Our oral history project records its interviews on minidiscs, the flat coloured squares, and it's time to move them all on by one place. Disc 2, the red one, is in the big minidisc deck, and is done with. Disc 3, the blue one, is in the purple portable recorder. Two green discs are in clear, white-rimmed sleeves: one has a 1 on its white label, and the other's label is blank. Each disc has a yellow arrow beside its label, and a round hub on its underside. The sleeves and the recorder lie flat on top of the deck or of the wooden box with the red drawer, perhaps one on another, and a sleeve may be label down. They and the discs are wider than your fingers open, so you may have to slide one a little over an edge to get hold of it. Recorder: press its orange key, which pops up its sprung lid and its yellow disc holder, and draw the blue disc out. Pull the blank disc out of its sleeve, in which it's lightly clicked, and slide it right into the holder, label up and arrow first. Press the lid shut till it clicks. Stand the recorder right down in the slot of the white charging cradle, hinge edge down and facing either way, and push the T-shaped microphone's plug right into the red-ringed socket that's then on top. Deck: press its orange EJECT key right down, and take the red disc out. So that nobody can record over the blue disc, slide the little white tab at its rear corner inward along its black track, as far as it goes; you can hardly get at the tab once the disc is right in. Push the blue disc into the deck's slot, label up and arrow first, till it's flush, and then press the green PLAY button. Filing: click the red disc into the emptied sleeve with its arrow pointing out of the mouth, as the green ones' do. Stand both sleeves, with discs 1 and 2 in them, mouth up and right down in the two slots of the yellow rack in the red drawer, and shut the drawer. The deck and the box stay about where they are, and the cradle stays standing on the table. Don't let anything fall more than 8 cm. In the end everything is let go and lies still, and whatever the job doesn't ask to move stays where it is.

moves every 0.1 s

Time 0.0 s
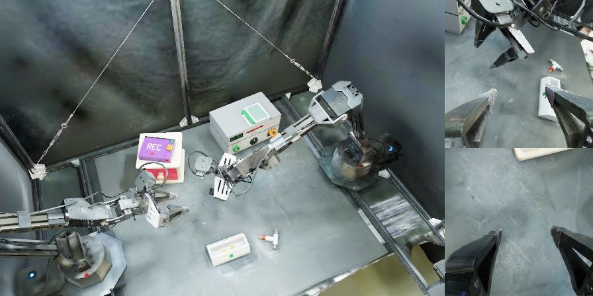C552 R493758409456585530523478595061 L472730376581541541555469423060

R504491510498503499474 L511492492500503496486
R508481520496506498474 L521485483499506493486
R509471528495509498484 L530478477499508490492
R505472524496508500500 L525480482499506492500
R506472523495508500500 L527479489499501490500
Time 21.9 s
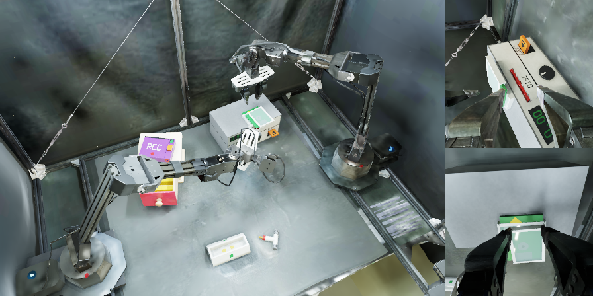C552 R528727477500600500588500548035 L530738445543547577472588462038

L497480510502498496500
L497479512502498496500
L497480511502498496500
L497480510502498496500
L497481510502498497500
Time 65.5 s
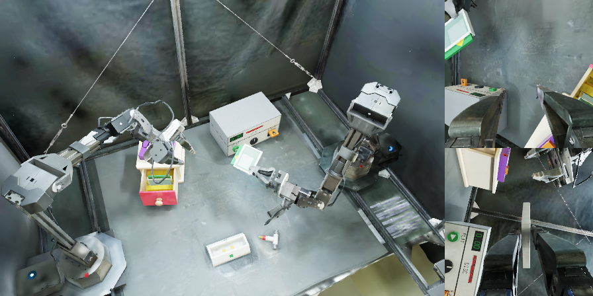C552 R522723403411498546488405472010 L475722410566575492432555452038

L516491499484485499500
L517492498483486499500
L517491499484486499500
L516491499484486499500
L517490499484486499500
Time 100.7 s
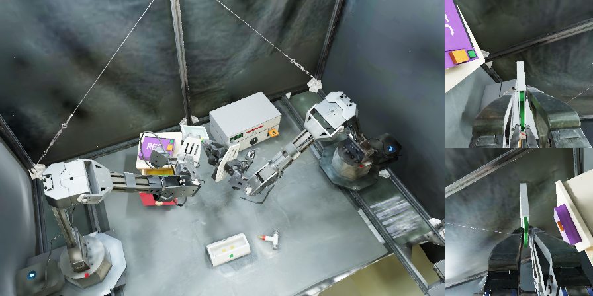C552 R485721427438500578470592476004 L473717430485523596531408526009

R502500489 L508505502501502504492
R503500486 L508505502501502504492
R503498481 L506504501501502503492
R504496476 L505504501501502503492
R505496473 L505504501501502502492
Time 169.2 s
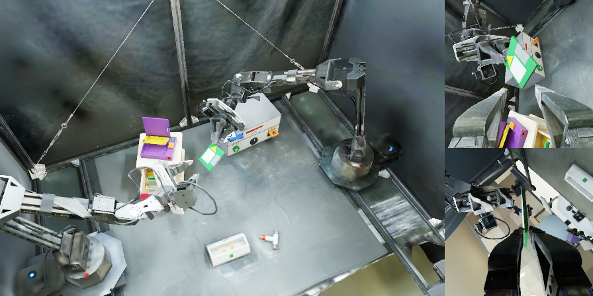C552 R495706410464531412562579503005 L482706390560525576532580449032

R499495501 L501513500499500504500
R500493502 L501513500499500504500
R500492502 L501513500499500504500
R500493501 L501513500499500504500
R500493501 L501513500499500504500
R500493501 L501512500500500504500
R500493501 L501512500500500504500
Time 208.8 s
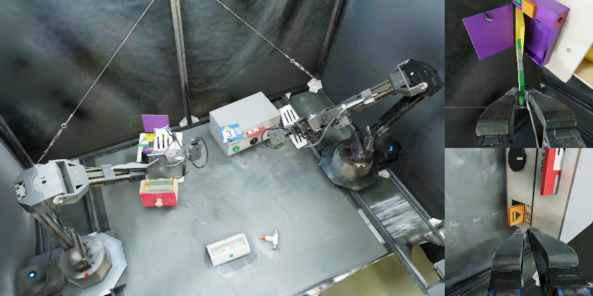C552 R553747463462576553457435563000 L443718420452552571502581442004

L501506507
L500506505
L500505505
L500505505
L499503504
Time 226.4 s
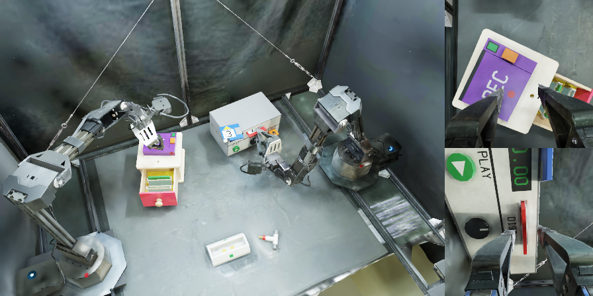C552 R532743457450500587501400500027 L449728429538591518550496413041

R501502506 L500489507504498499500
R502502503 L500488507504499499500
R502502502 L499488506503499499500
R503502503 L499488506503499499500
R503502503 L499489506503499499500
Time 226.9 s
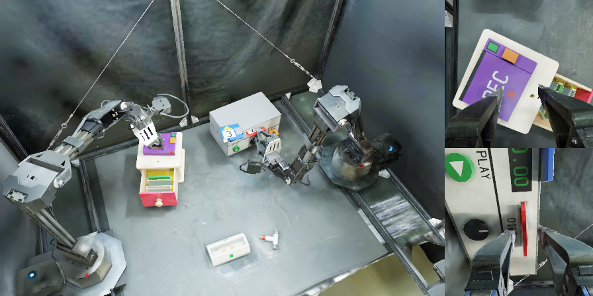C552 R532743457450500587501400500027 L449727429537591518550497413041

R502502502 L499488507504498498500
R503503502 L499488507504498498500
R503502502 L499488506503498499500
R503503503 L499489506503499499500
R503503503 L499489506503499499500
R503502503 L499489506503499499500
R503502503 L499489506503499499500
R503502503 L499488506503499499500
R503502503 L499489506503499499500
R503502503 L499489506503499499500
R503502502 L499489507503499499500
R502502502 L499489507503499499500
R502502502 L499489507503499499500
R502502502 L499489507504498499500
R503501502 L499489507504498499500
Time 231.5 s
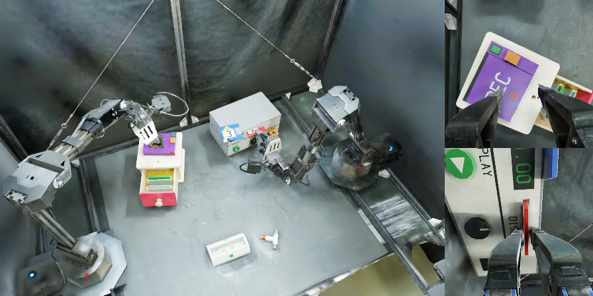C552 R532744458451500587501400500005 L449726430538590519550498413041

L498493503
L498493503
L499494502
L499495503
L499496503
L499496503
L499496503
L499496503
L499496502
L499496502
L499496502
L499496502
L499496502
L499497502
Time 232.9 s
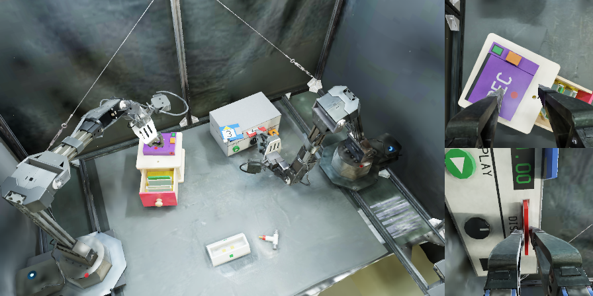C552 R532744458451500587501400500005 L449725430538590521551499414041

L499497502
L499497502
L499497502
L499497502
L499497502
L499497502
L499497502
L499497502
L500498501
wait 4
R502500495 L513496494494499496492
R505500490 L526494487487497493492
R505500489 L526496486488498493495
R506500488 L531498483486499493500
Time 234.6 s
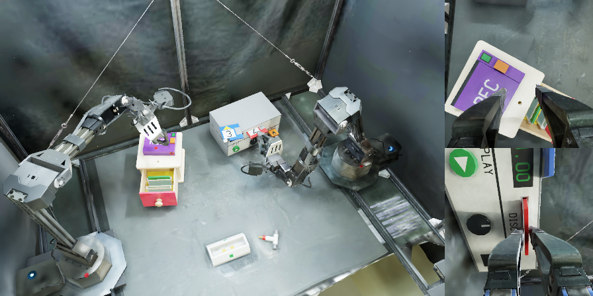C552 R534744455451500587501400500005 L455722427544589514554486417034

R506500487 L535497481484498492500
R505500489 L530498484486499494500
R506500488 L531498482486499493500
R507501487 L534497481484498492500
R506500489 L529498484487499493500
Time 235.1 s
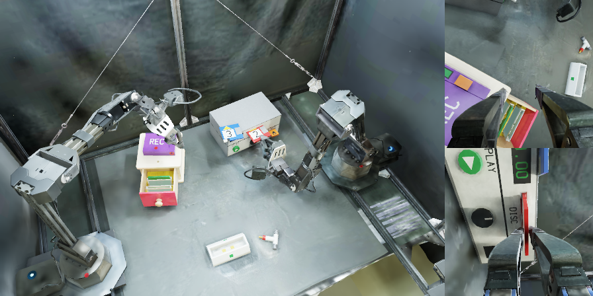C552 R536744451451500587501400500005 L468719420553585498555464425034

R506501489 L531497483486499493500
R507501488 L535496481484498492500
R506501489 L530497483487499493500
R504498484500499499497 L532497481487499493500
R502496476501497499497 L534496480484498492500
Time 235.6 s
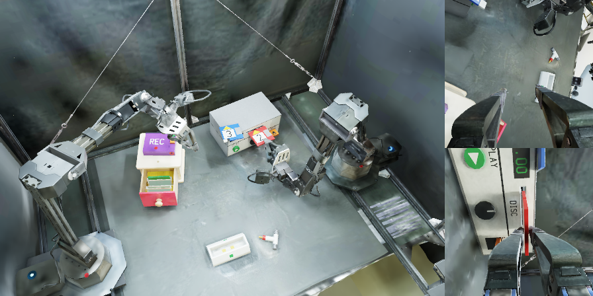C552 R539744447451500587500400500005 L479717415562578487554446435034

R499496476501496500497 L529496483487499493500
R491490472502493500497 L528496483488499493500
R484485469503490498497 L529496484487499493500
R480482465503488498497 L531496483486499492500
R479481462503488499497 L521498487491500495500
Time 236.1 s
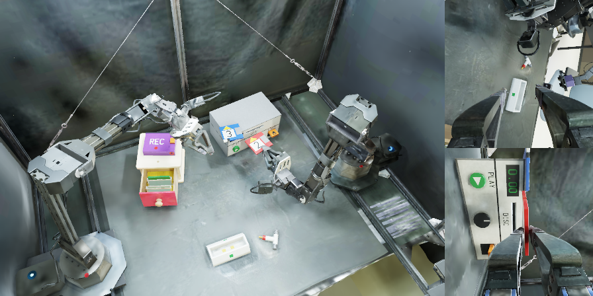C552 R536740436443497582496400494005 L491714409570567476550429450034

R478481461503487499497 L511500492496501497500
R479481462503488499497 L505501497
R479480462503487499497 L503503497
R479479461503487499497 L503503497
R479480462503487499497 L503503498
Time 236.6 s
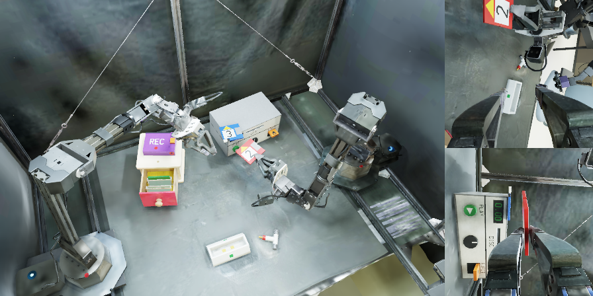C552 R527732421428494569494401485005 L494713407572565475549427452034

R479480461503487499497 L502504497
R479479461502487499497 L502504497
R480480462502488499497 L503503497
R486485472501491500497 L503503497
R488487475500492501497 L502503498
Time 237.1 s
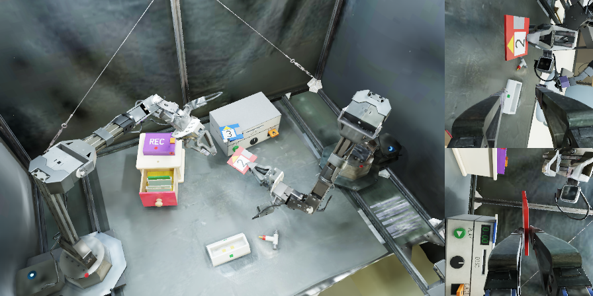C552 R521726409419493558493402479005 L494713408572565475549427452034

R489487478500493501497 L502504497
R489486477500493500497 L503503497
R491487479500493500497 L502502497
R492488481500494501497 L503503497
R493489483500495501497 L503503497
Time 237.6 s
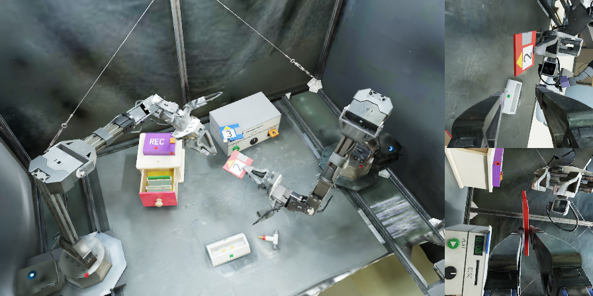C552 R517723403415493552494403476005 L494713408572565475549427452034

R493490484500495501497 L502504497
R494490485499495501497 L502503498
R494490485499496501497 L503503497
R495490485499496501497 L503503497
R496491488499497501497 L502502498
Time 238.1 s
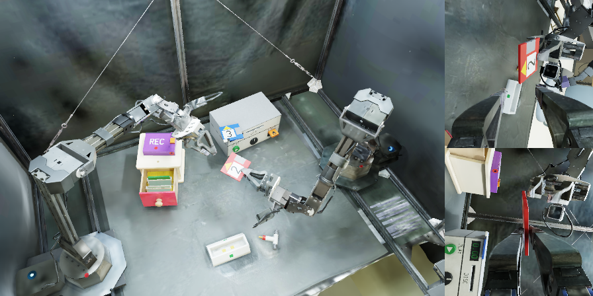C552 R516722400413493550494404474005 L494713408572565475549427452034

R497492490499497501497 L502503497
R498493492498498501497 L502503497
R498492492498498501497 L503503497
R498493492 L503503497
R498493492 L502503497
R498493492 L502502498
R498493492 L502503497
R498493493 L502503497
R498493493 L502502497
R498493493 L502503497
R498493493 L503503497
R498493493 L502502497
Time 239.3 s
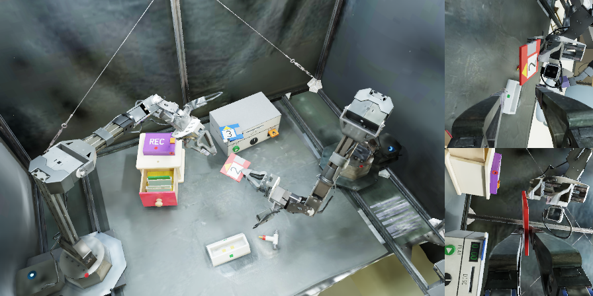C552 R515721400413493549493404475005 L494713408572565475549427452034

R499493493 L502502497
R499495494 L502502497
R499497496 L502502497
R499498497 L502502497
R499498497 L502503497
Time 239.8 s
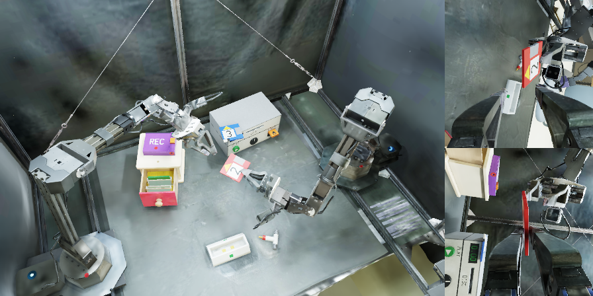C552 R515720399413493548494403475005 L494713408572564475548427452034

R499497497 L501503498
R499498497 L501502498
R499498498 L501501498
R499498498 L501502499
R500498498 L501502498
R500498498
R500498498
R500498498
R500498498
R500499499
R499499499
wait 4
L503503499495501494500
L506505498492503488500
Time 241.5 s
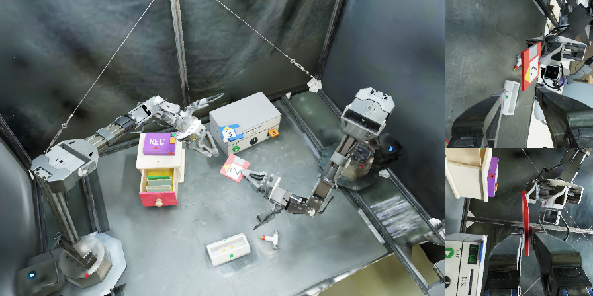C552 R515720398413493548495403476005 L496714406574560471543423452034

L507506498489504485500
L505507500488503484500
L505506500487503483500
L506506499487504482500
L505505500487504483500
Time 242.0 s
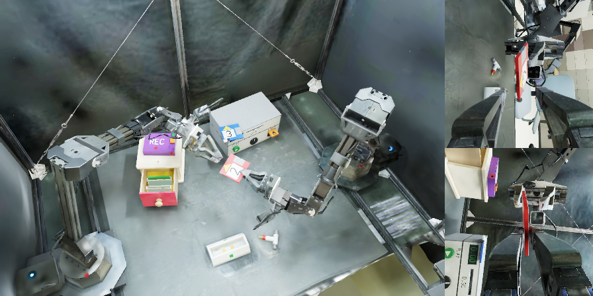C552 R515720398412493548495403476005 L500717404583534456518408464034

L505505500488504483500
L505505499488503483500
L506504499489503484500
L504502499491502489500
L504499498495501494500
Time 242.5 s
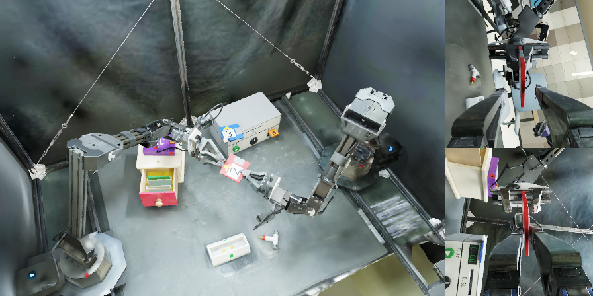C552 R515720398412493548495403476005 L503719404586508449496403478034

L504498498498500497500
L504498497
L505498495
L506498495
L506499496
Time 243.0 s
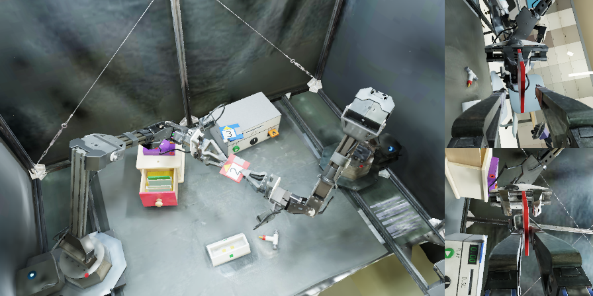C552 R515720398412493548495403476005 L505719403586506449495402479034

L503499497
L501499499
L500498499
hold
L500498499
L499498500
L499498500
L499498500
hold
L500498499
hold
L500498499
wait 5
L499499500501500500466
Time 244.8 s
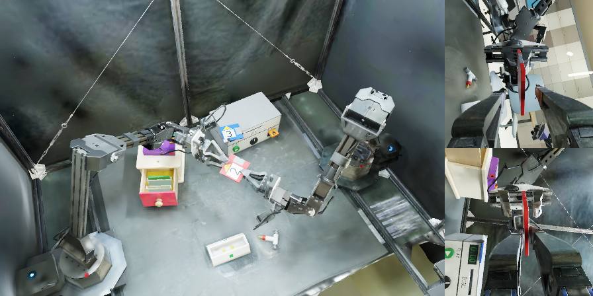C552 R515720398412493548495403476005 L506719402586506449494402479034

L500500499501500500466
L499499500500500500480
hold
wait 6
R500500500500500500522
R500500500500500500522
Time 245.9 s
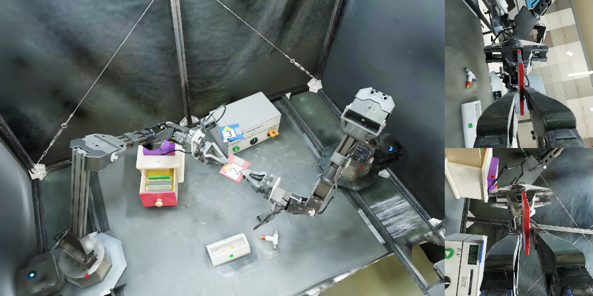C552 R515720398412493548495403476009 L506719402586506449494402479004

R500500501500500500516
hold
hold
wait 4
R511501496
R521502489
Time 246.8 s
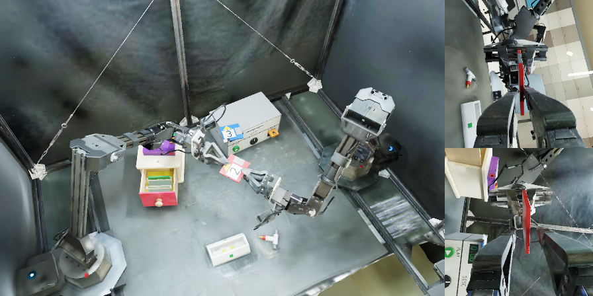C552 R517720397413493548495403476025 L506719402586506449494402479004

R528503484
R530503483
R520503491 L494496500496494504497
R510502497 L488492500492489509497
R504502501 L484488501490485511497
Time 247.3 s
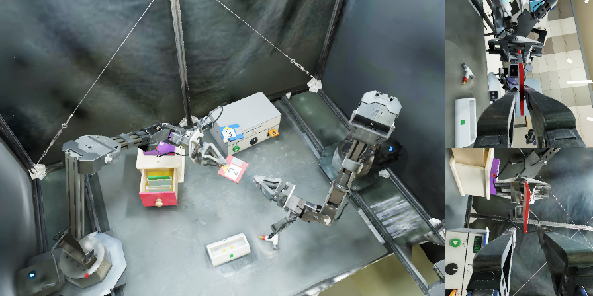C552 R525720392412493547495403476025 L504717400588509454502401485004

R502502502 L481489504490483512497
R501501502 L480491505490482512497
R501501502 L480493505490483512497
R501501502 L481495504489483512497
R501501502 L480497504489483513497
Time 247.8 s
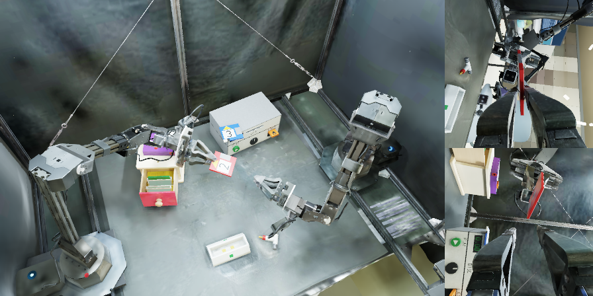C552 R525720392412493548495403476025 L496711400595520475522403505004

L480499504489483513497
L480500504490483513497
L480501505489483513497
L480502505489483513497
L480504505489484513497
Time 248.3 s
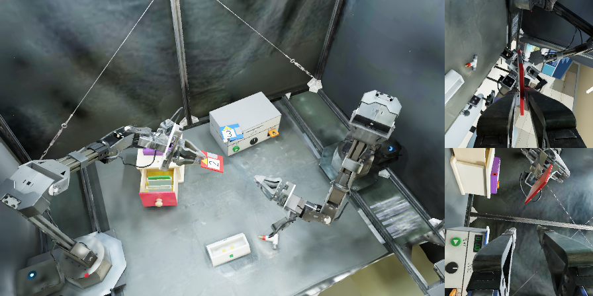C552 R525721392412493548495403476025 L488709400593535493536411529004

L480504505489484514497
L479505505490484514497
L479506505490483514497
R497495514496505499506 L480507505490484513497
R494489528491510497506 L482508505490485513497
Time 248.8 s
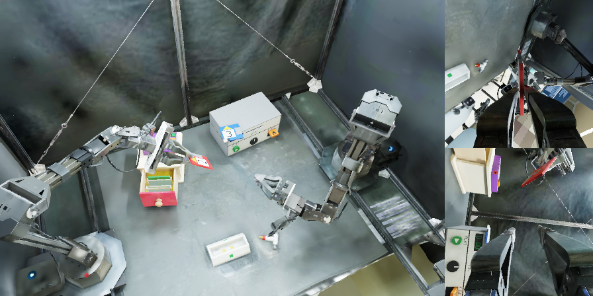C552 R525720395414495550493403478029 L479708400585552508541426553004

R493488526491510497500 L487509505493490510497
R492492530489511496500 L487508504493490511497
R491496532487512496500 L486507503491488512497
R492497524490509497500 L491505504494491509497
R491500526490510497500 L491504506495491509497
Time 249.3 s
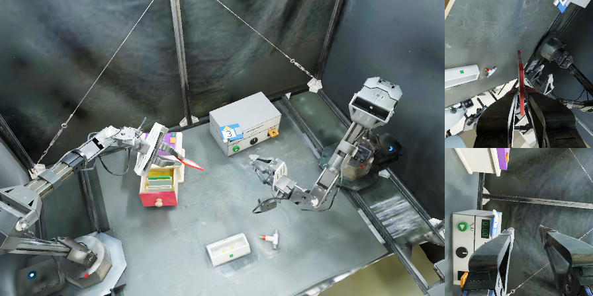C552 R522718409424508564486401495030 L472710399574565514540440569004

R491504528488511495500 L488503506493489511497
R492502523491509497500 L491502506495492508497
R491505526490510497500 L491503506495492509497
R491509527488511496500 L489504506493489510497
R491507523490509497500 L492503506494491509497
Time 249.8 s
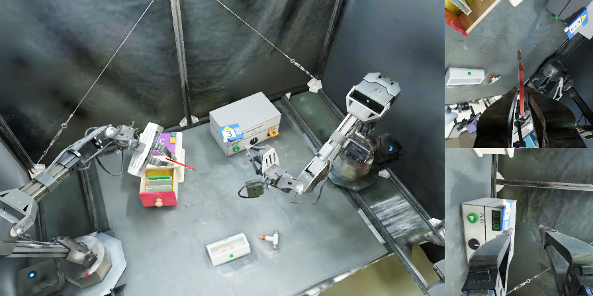C552 R520722419434522572481403511030 L467710399564575516536452580004

R491511525490510497500 L491503506495491509497
R490515526489510497500 L489505506493490510497
R491515523490509497500 L491504506494491509497
R491519524491509497500 L491504507494492509497
R490525523490509496500 L491505506494491509497
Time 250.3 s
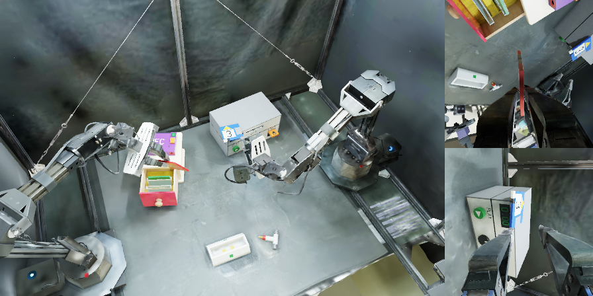C552 R518727432447535578480406528030 L462711399552584517528465589004

R489529523490509496500 L490506506493490510497
R492519516493506498500 L488508506492489511497
R494509505497502499500 L486508506490487513497
R495503497 L484511506489485514497
R495502496 L483512506489485514497
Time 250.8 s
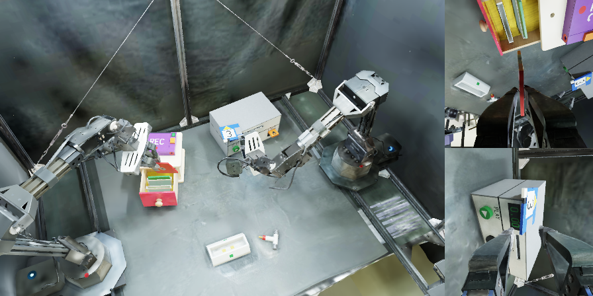C552 R516734439456543579479410538030 L455713398535593513513481597004

R495501496 L483514506489486514497
R495501496 L484516506490487514497
R495501496 L489513506493490510497
R495502496 L495514507496495507497
R495502496 L499514507498497504497
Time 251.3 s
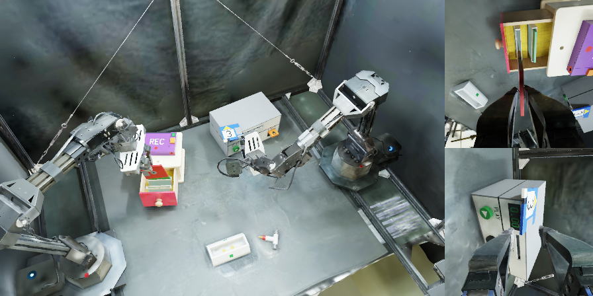C552 R516734438456543579479410538030 L448717398520598506498494600004

R495501496 L500516507498498503497
R495501496 L500517506498498503497
R495501496 L499518505497498504497
R495501496 L499518505497498504497
R495501496 L499518505497498504497
